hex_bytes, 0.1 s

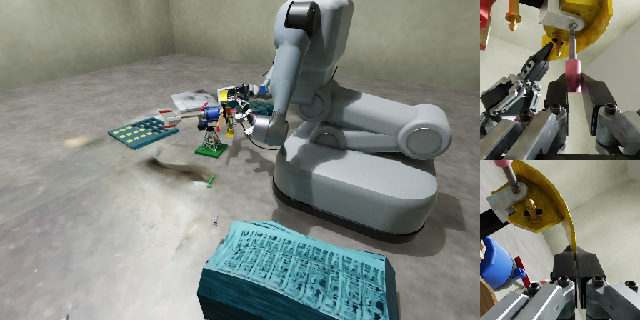R -72 419 1365, -82 -19 -54, -11 -88 46, 3. L -19 431 1274, -55 -35 76, -20 -83 -52, 12. Camera 770, 0 54 84, 100 -1 0

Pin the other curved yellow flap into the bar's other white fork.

800800800800800800FFF80B800805800800800FFF
